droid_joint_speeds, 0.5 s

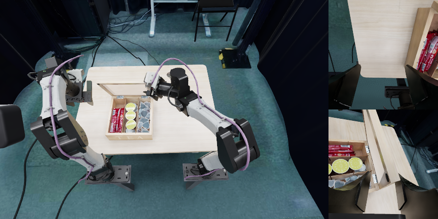R joints 26 80 51 15 -38 -34, 341 36 233, 41 89 -20, 86 -31 42, 48. L joints 23 93 84 -63 7 21, 305 350 169, 33 0 -94, 2 -100 0, 87. Camera -143 -31 866, 50 -1 -87, -3 -100 0

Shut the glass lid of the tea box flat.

[0.26, -0.34, -0.40, -0.12, 0.17, -0.71, 0.50, 0.00, 0.00, 0.00, 0.00, 0.00, 0.00, 0.00]
